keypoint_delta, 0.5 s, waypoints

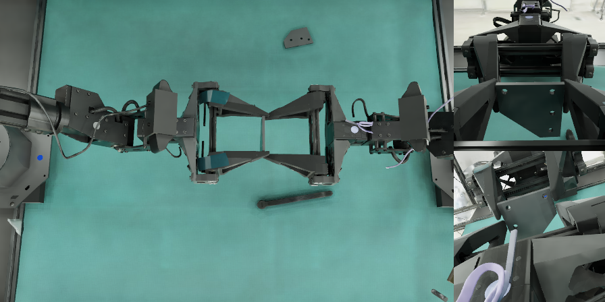R 55 604 144, -100 1 1, 1 0 100, 54. L 38 587 145, 100 0 -2, -2 1 -100, 53. Camera 805, -2 98 20, 100 2 0

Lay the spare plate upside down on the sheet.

R502500500501502487500501511 L498499500500501542499502460
